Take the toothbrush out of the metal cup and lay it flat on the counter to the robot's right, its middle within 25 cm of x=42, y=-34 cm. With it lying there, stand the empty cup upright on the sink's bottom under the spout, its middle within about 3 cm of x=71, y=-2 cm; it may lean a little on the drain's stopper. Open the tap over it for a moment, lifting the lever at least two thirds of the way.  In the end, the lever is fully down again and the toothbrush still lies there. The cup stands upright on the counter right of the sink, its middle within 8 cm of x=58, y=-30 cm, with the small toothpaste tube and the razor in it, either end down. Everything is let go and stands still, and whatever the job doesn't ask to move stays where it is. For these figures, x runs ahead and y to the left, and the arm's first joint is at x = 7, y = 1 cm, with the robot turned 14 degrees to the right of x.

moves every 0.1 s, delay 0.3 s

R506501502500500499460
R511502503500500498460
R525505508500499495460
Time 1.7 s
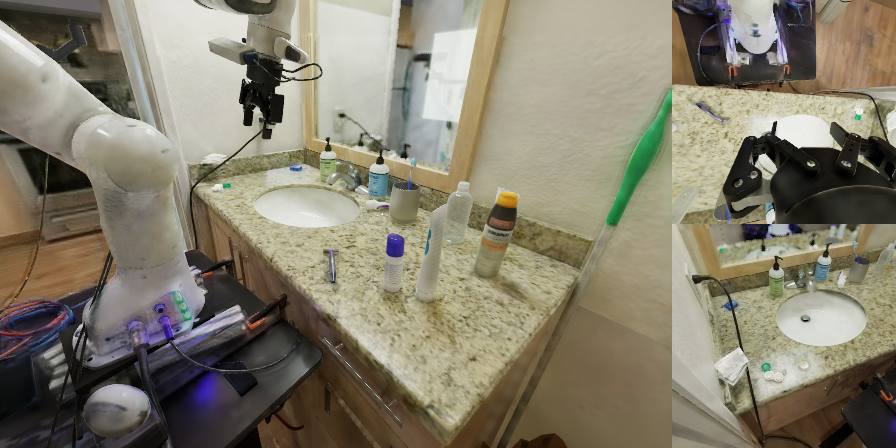C526 R451530432475597506434478572089e391453338

R539507511500499492465
R539506509500498492475
R545506510500497491486
R549505510500497491500
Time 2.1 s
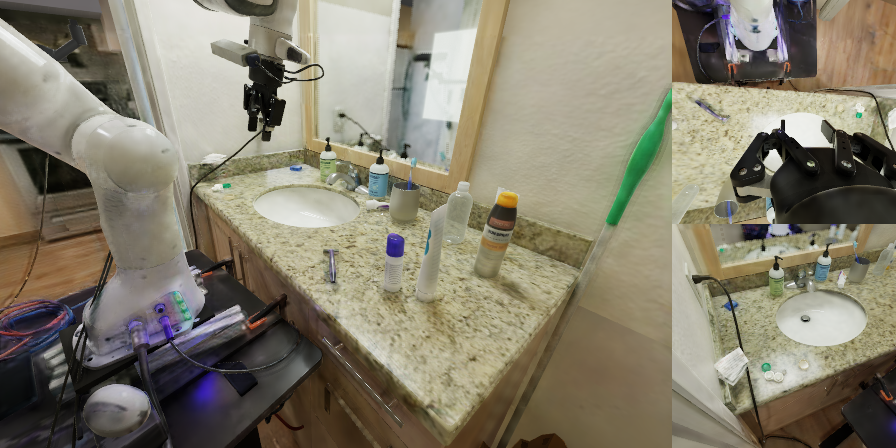C526 R455532434478597507434480572055e392452339

R554505511500497490500
R545504508499497492500
R546504509499497492500
R548505510499497491500
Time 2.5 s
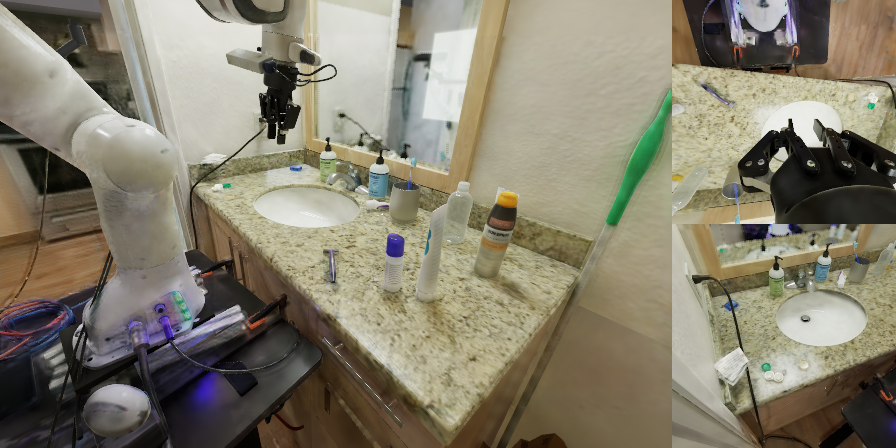C526 R466534438486599508432485571041e396450344

R554505512500496489500
R544504508499497492500
R546505509499497492500
R548505510499497491500
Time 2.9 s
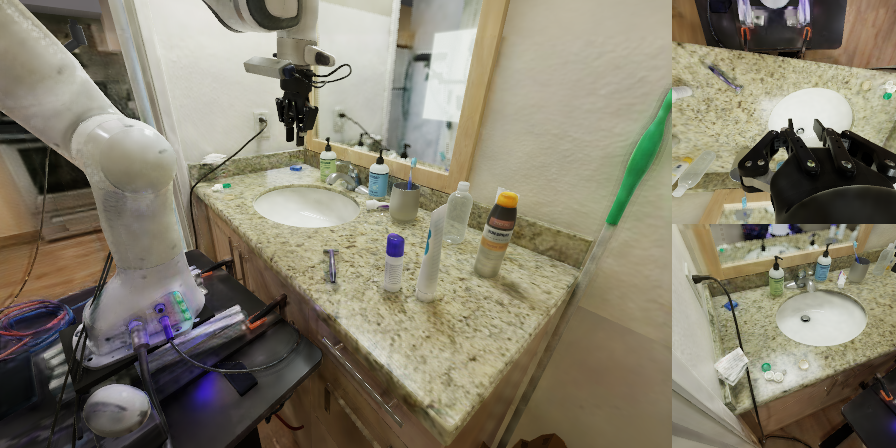C526 R477536442494599508430490570041e400447350

R554505511500496489500
R545504508499496491500
R546505509499497491500
R548505510499497491500
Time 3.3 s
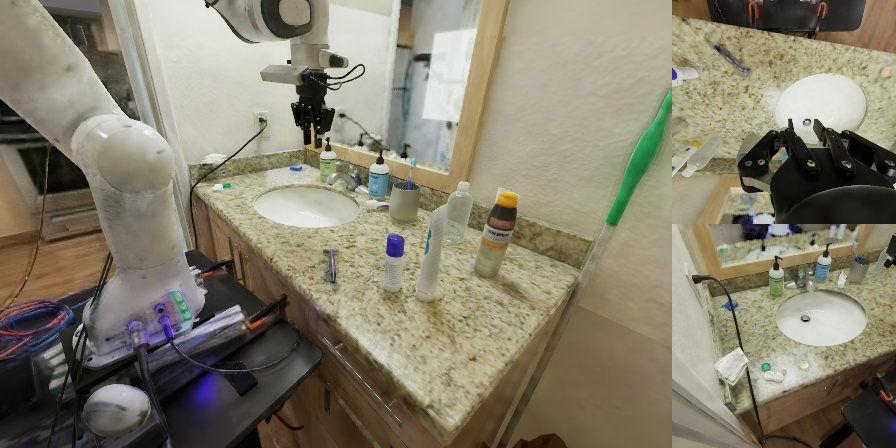C526 R488538445502600509428495570041e404445356

R553505512499497490500
R544504508499497492500
R546505509499496491500
R549505510499496490500
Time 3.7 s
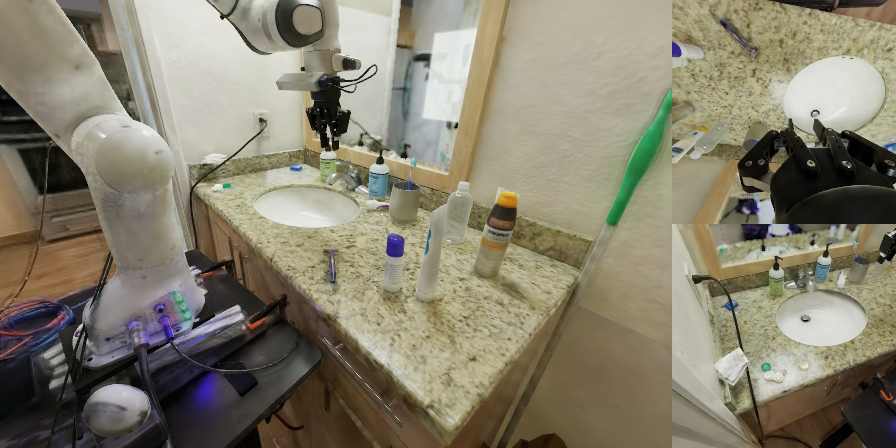C526 R499540449511599510427501569041e409444361

R554505512499496489500
R545504509499497492500
R546505510499497492500
R549505511499497491500
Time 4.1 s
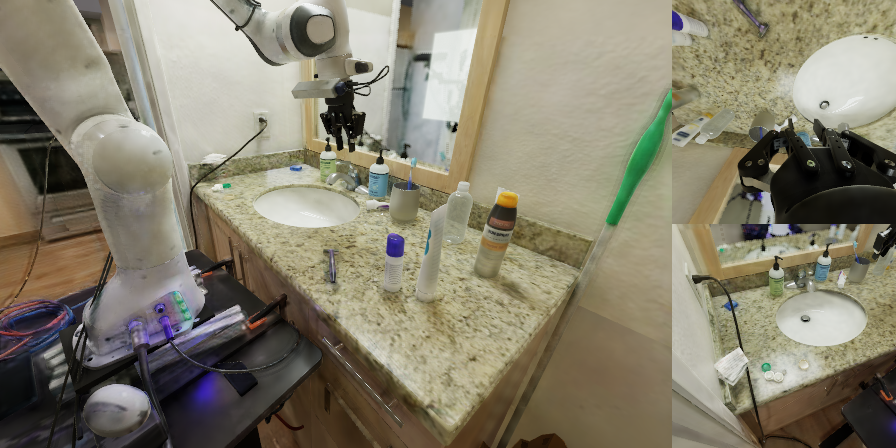C526 R511542452519598511427507568041e415444367

R554505512499496489500
R545504509499497491500
R547505510499497491500
R549505511499498490500
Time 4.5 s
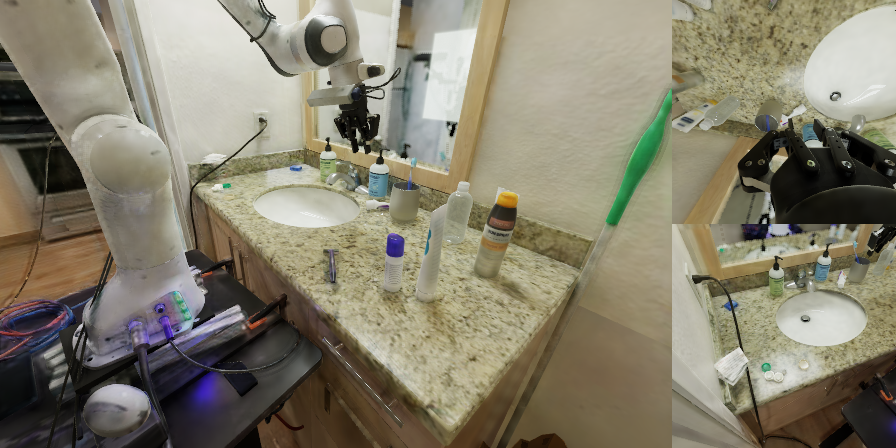C526 R522544456526596512426512567041e421445373

R552505512499498489500
R545505510499498491500
R541505510499499492500
R536503509499499493500
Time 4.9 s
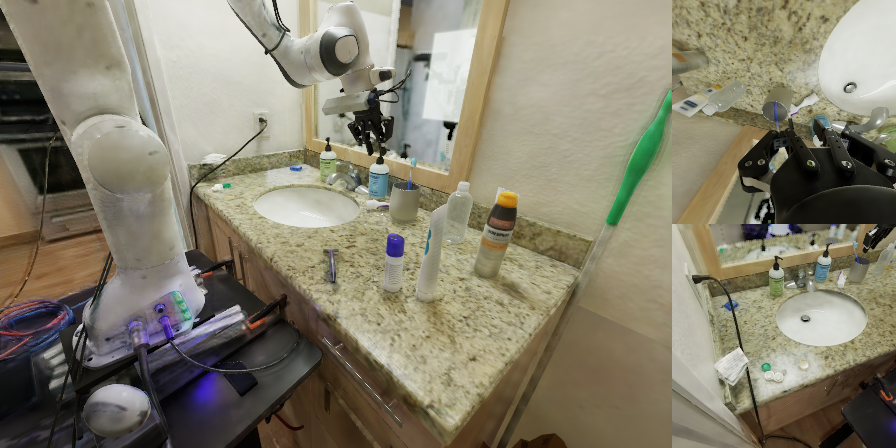C526 R533546459534593513426518565041e427446378

R533501508500500493500
R530500507500500494500
R527500505500500495500
R523499504500500495500
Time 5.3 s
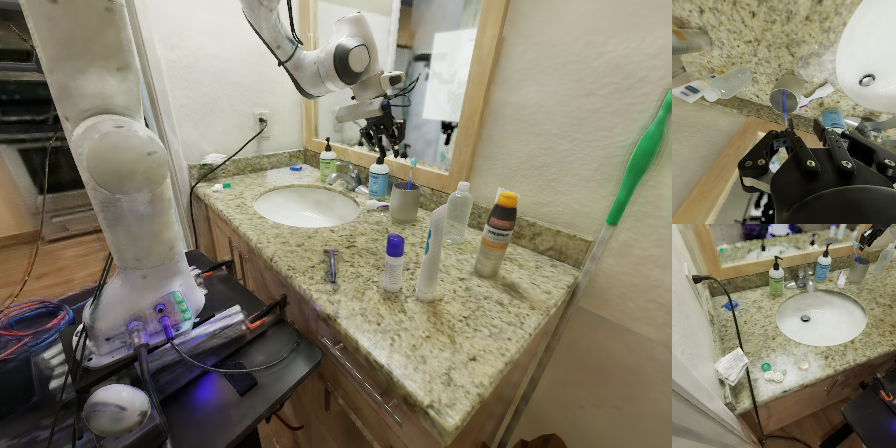C526 R542548462539591513426523564041e432448383

R519499503500500496500
R517498502499501496500
R517498502499501496500
R518498502500500496500
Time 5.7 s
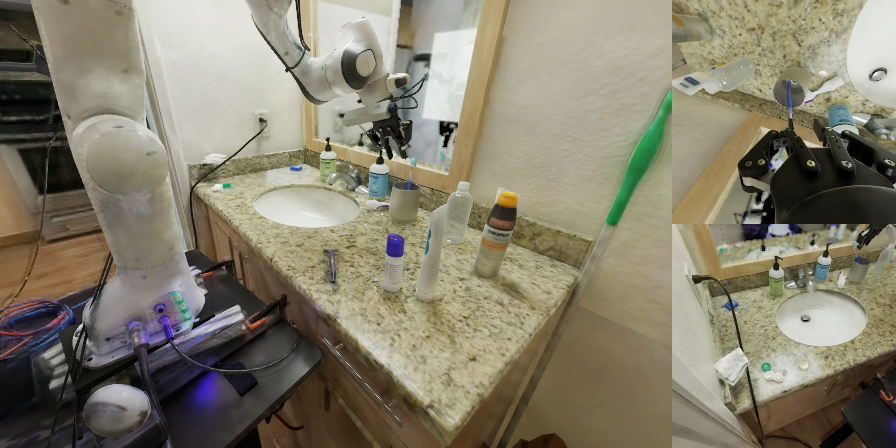C526 R547549463542590514427524563041e435449385

R518499502500500496500
R515499501500500497500
R513499500
R510498500
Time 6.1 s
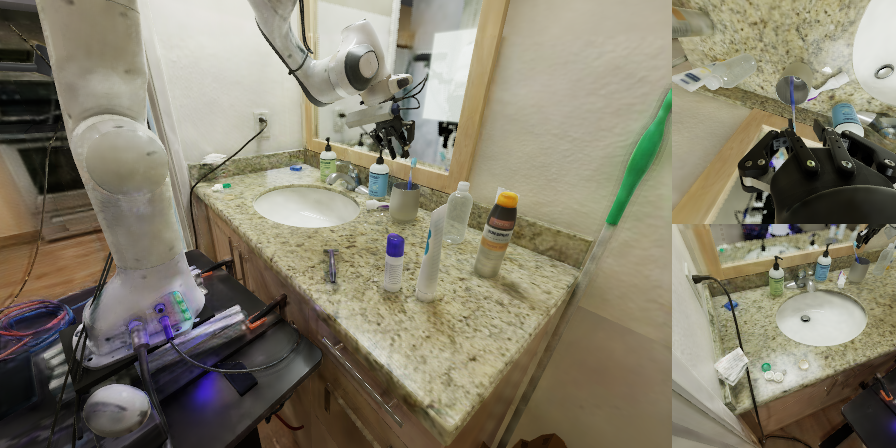C526 R549549464543589514427526564041e437450386

R509497500
R509497500
R509497499
R508497499
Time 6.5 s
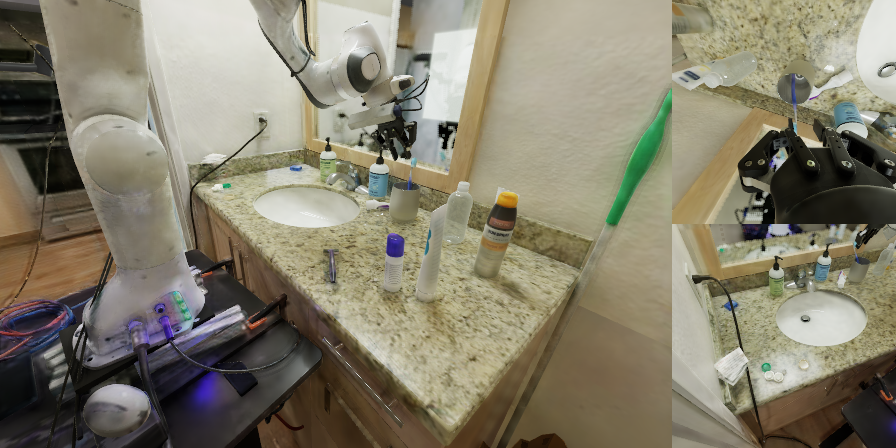C526 R550549464544589514427526563041e438450387

R508497499
R508497499
R508497499
R508497499
R507498499
R506499500
R503500500
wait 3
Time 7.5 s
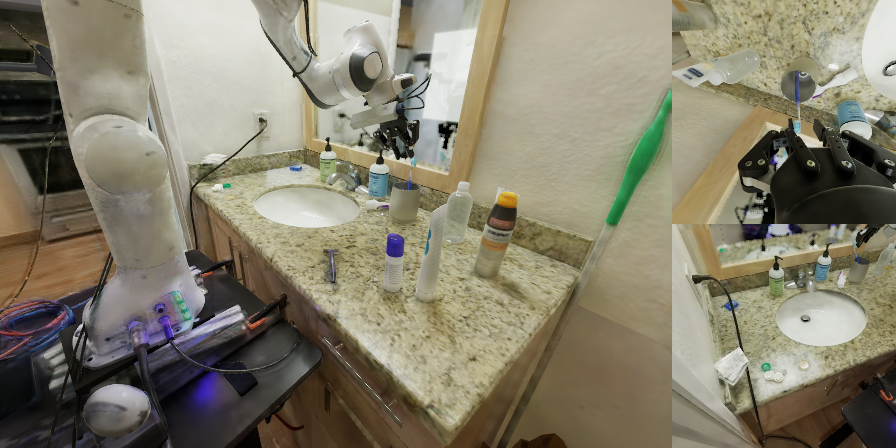C526 R552549464545588513428528563041e438450387

hold
R501502501
R502504501500501500500
R506511502500502500500
R509518502500503500500
R513525503500504500500
R515529504500504500500
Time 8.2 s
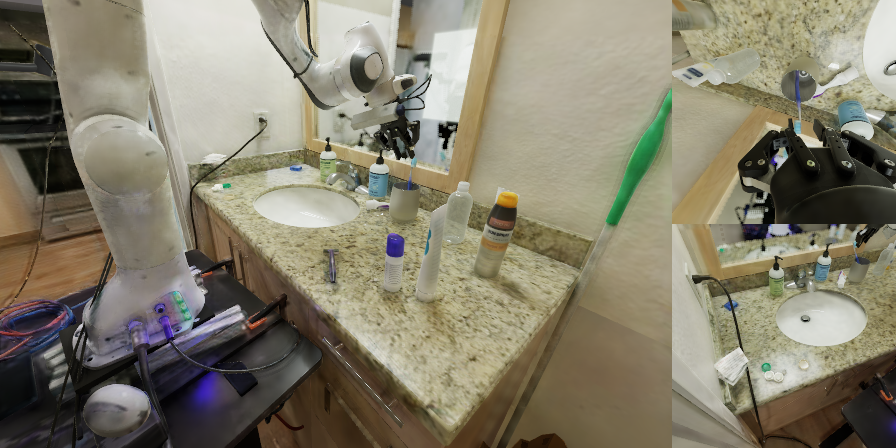C526 R553550464546588513428528564041e439451388

R515529505500503500500
R514528506
R512523506
R510519505
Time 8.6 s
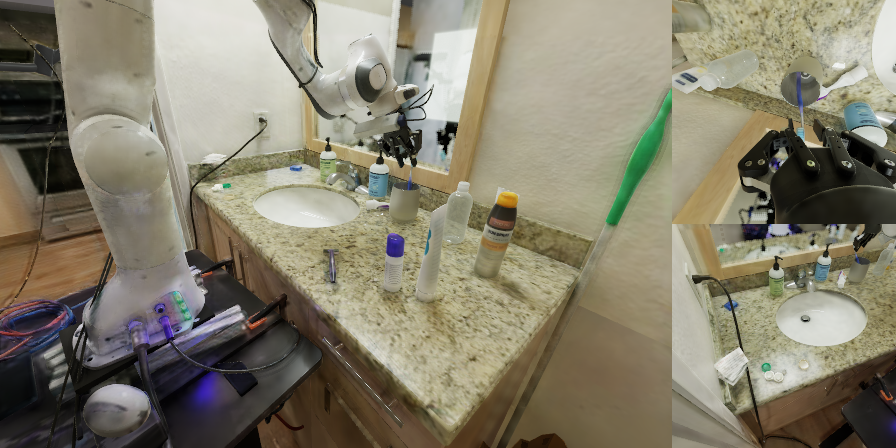C526 R556557464546588511431527567041e443454391

R507512504
R505507503
R503503503500500500460
R501500502500500500460
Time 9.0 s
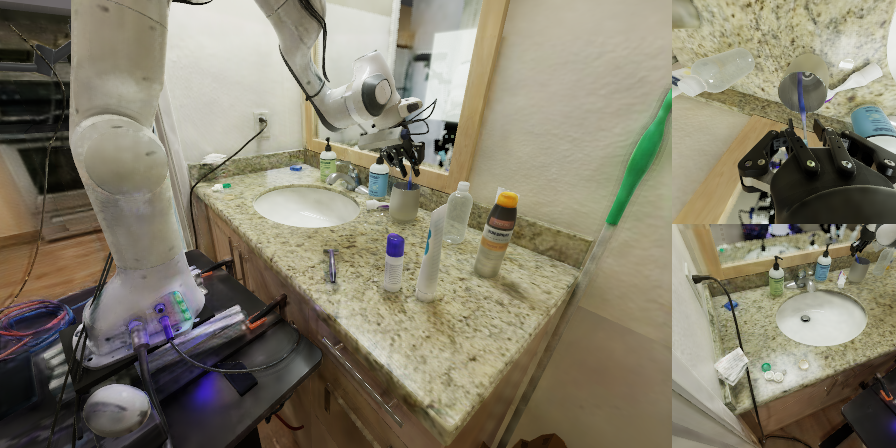C526 R559564465546588511431527567041e447457394

R500499502500500500464
R500499501500500500474
R499500501500500500484
R499500501500500500493
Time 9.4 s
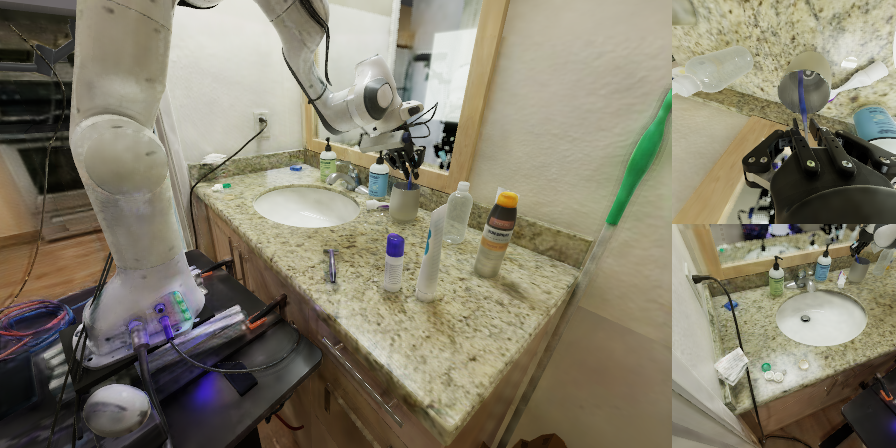C526 R560565466546588511431527567017e448457395

R499500501500500500494
R499500501500500500494
hold
hold
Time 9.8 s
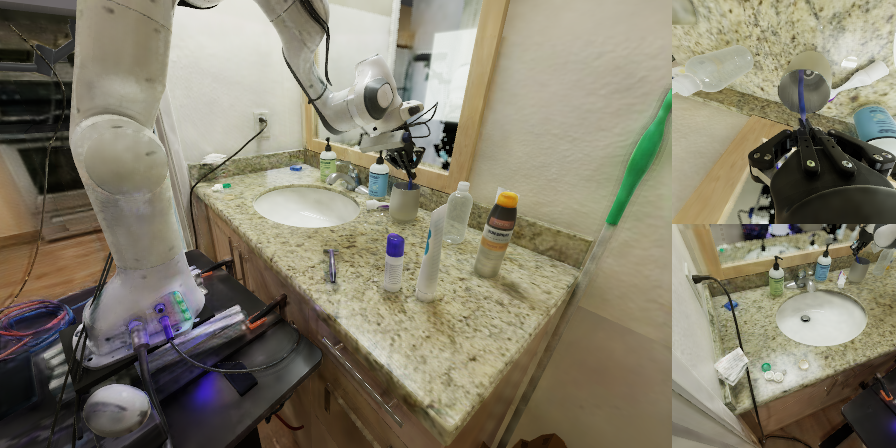C526 R560565466546588511431527567007e448457395

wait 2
R499495501
R500491502
R501477503
R501465503
R499448504
R497436504
R494436504498500503494
R492441504498499503494
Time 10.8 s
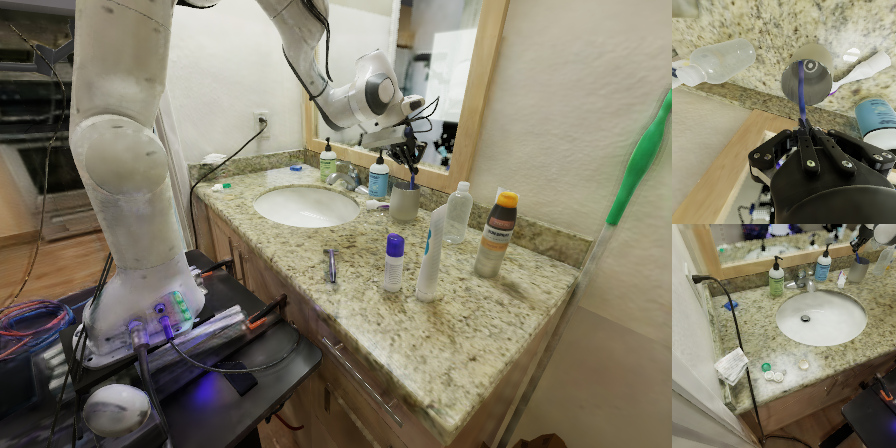C526 R563558468548587512432529568007e447456395

R491457502498498504494
R490472502499498504494
R491487500499498505494
R491495499499498505494
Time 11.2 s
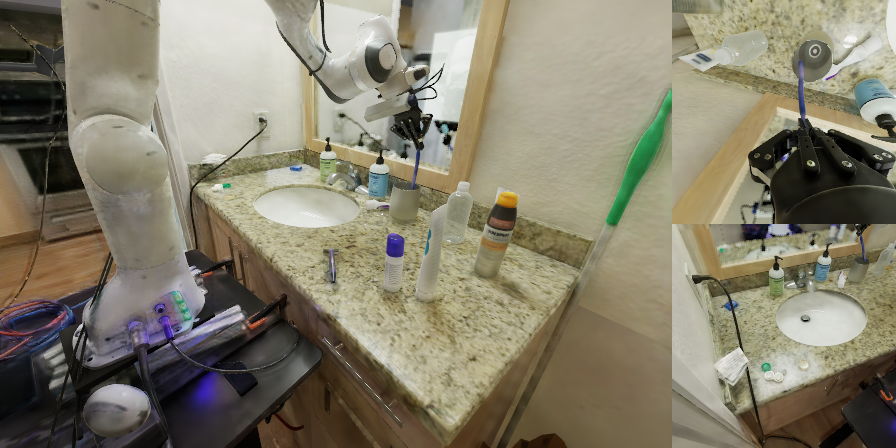C526 R564539469550586511434530569007e443454392

R490499499499498505494
R490500499499498504494
R491499499499498504494
R491499499499498504494
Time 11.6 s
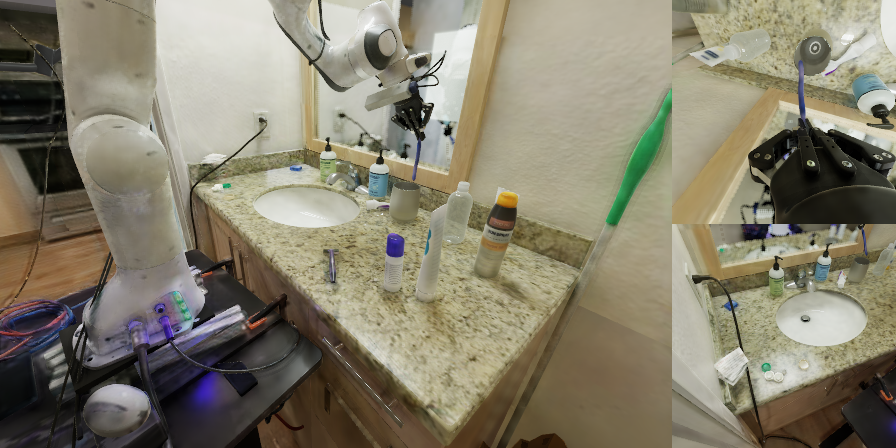C526 R564536470550586511434529569007e442453391

R491499499499498504494
R491499499499498504494
R491499499499498504494
R492499499499498503494
R494498499499498502494
R496498498
R498499498
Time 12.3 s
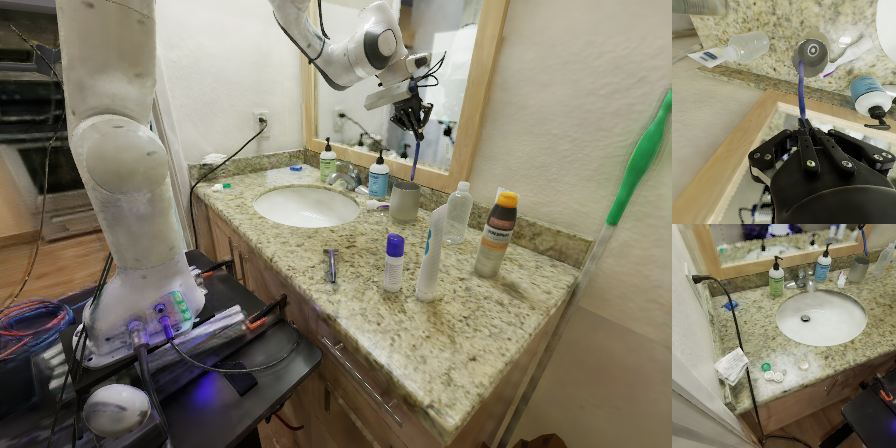C526 R562537470547587511432528568007e442453391

R498500498
R499500498
R499500498
R499500498
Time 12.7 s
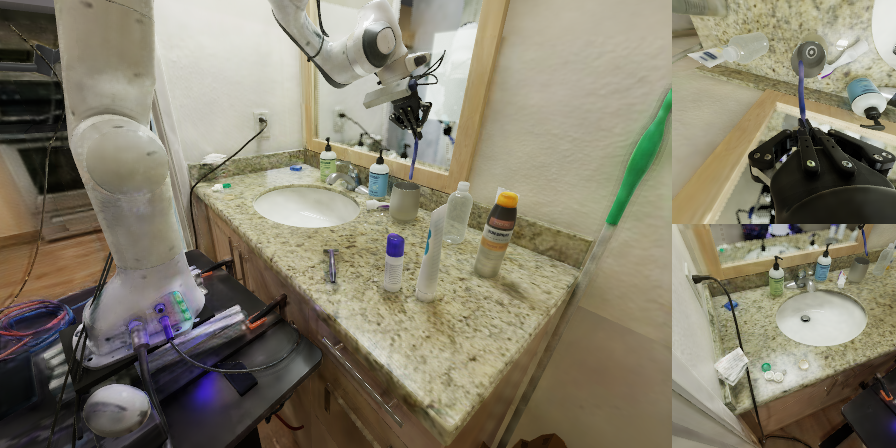C526 R562536470547588511432528567007e442453391

R499500498
R499500498
hold
hold
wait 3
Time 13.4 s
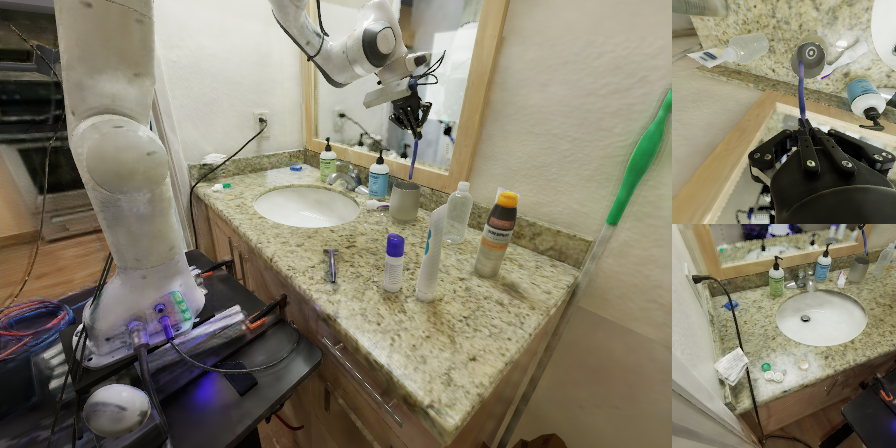C526 R561536470547588511431528567007e442453391

R496504497499501502494
R492508495499502504494
R483516489497503509494
R475523484495505512494
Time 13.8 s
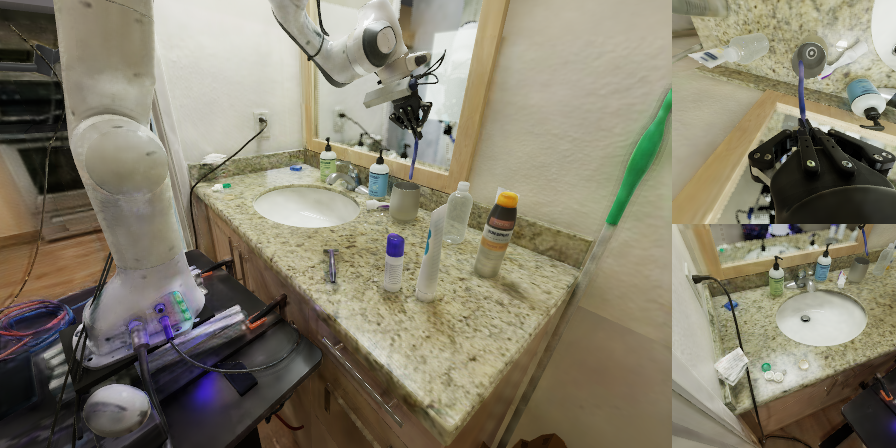C526 R561536469546588510431528567007e441453390

R478520486496504510494
R476522485495504511494
R473525483495505513494
R471527481494506514494
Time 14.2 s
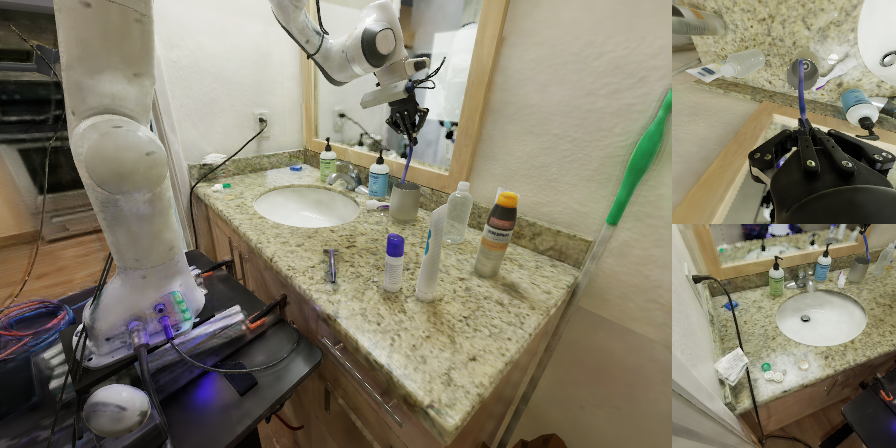C526 R556542466537593505431524569007e441453391

R470528479494506515494
R469530479493507515494
R471530479494507515494
R472532480493507515494
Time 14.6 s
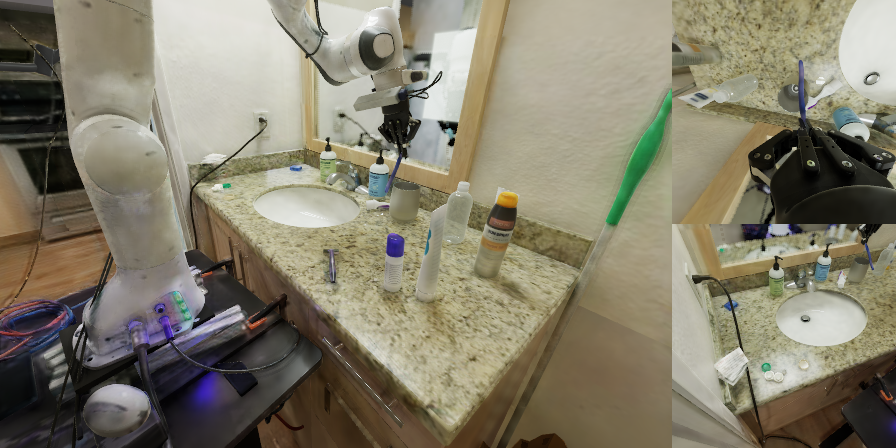C526 R547549460523597497432518571007e441453391

R473533480493507515494
R475533481493507514494
R475534481493507515494
R474534480493507515494
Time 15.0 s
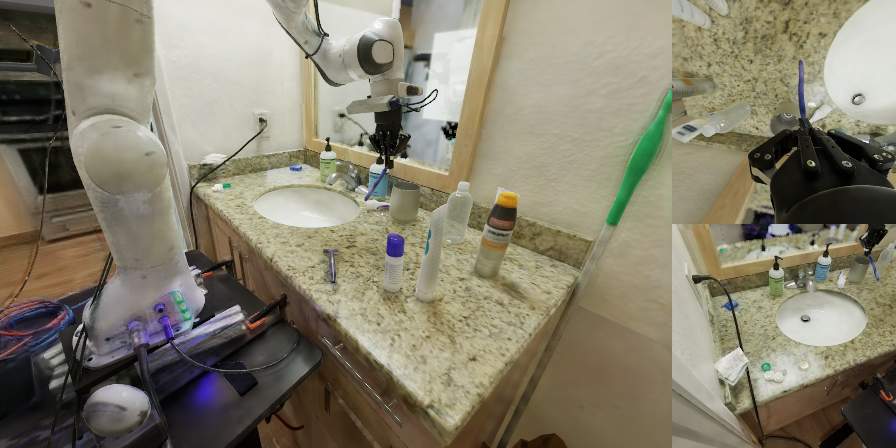C526 R537557454506599489434512574007e442453391

R475533480493507514494
R475534480493508514494
R475534479493508515494
R476533480493508515494
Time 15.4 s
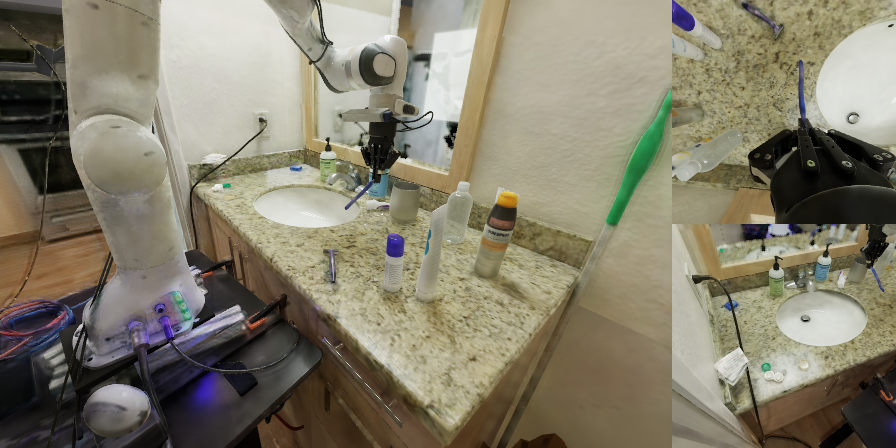C526 R527566448489598482437507577007e445455393

R476534480492508515494
R476535480492508514494
R478533481492507513494
R483532484493506511494
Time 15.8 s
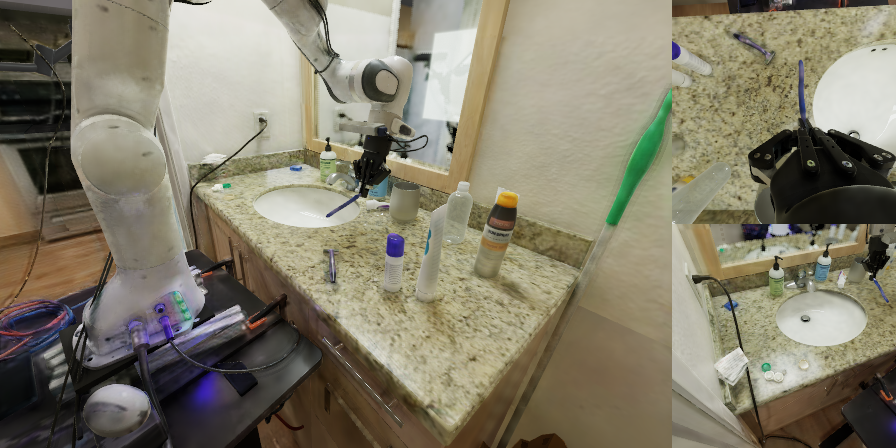C526 R517574441472593477441502581007e448457395

R488529487494505508494
R493526490495505506494
R496522492496504504494
R499519494496503503494
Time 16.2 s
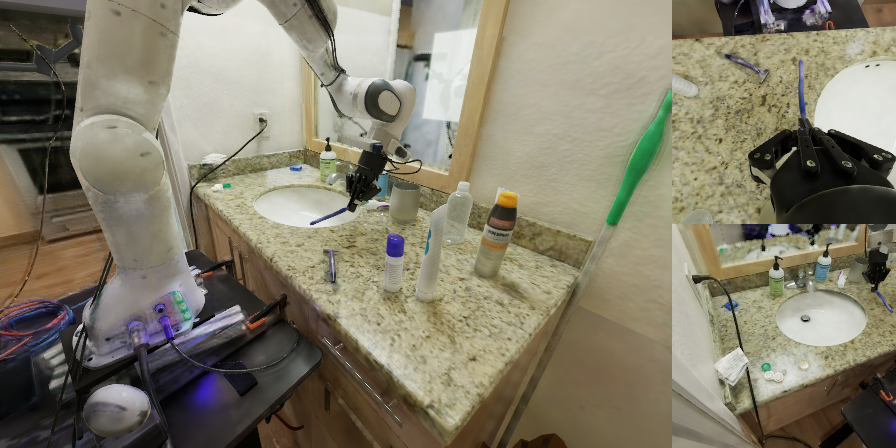C526 R510583437458587473445499583007e452461397

R502517496497503501494
R504516497497502500494
R505515498498502499494
R507514498498502499494
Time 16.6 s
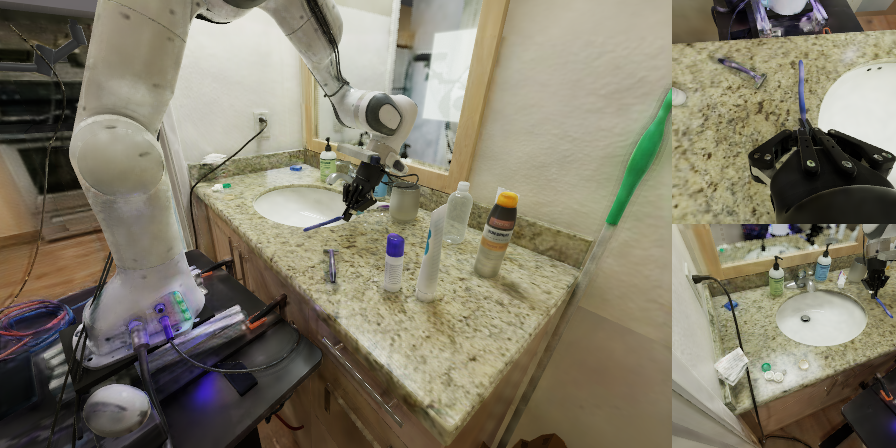C526 R507588435454584472446498584007e455463399

R508515498498502498494
R509515499498502498494
R509514499499502498494
R510512500499502497494
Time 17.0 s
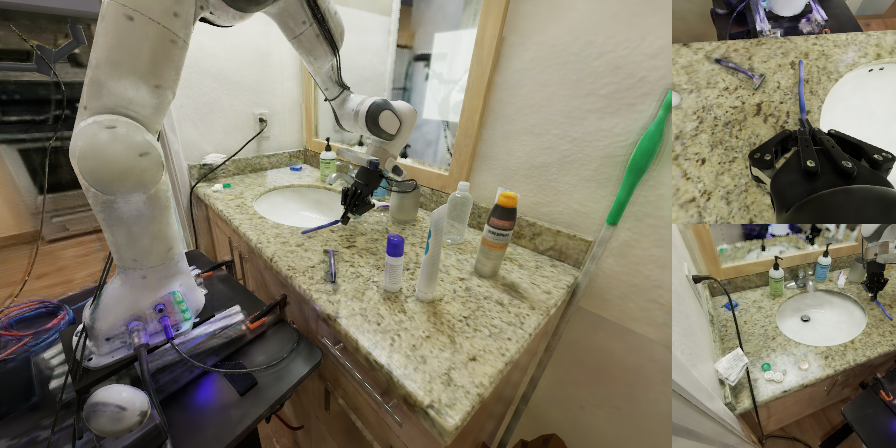C526 R506590434452583472446498584007e456464400

R511510501499502497494
R511509501499502497494
R511509501499502497494
R511509501499502497494
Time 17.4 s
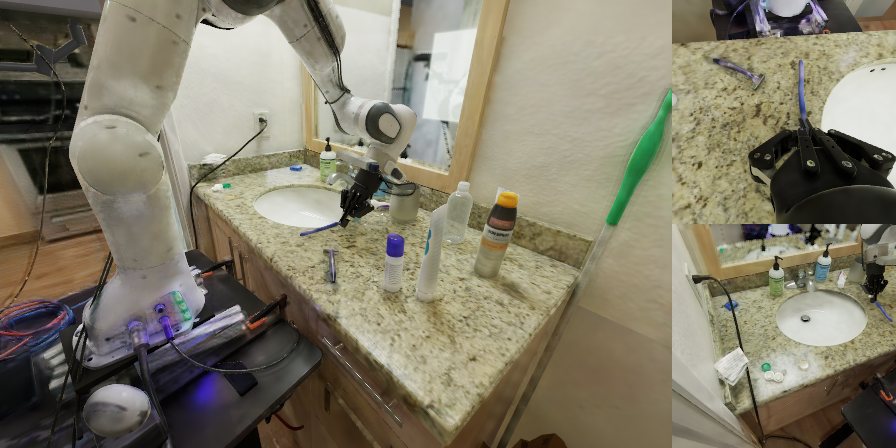C526 R505591434451582471447498585007e457465400

R511509501499502497494
R511509501499502497494
R510508500499502497494
R508506500499502497494
R505503499
R503501499
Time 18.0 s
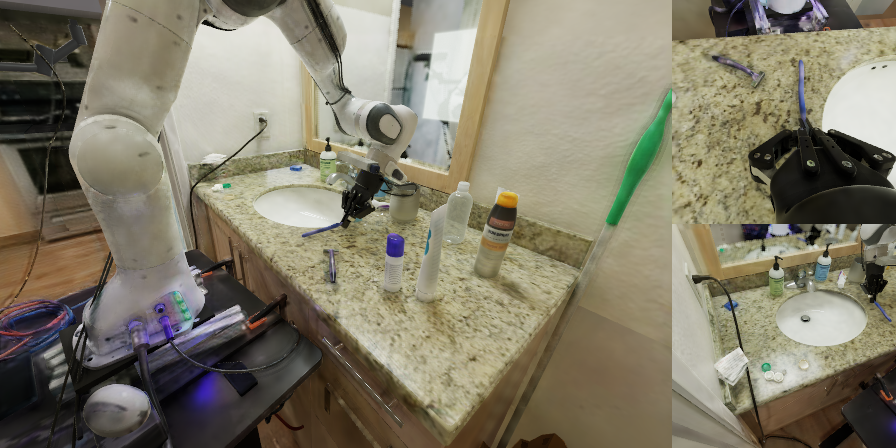C526 R507592434452583472447498585007e457465400

R502499499
hold
hold
hold
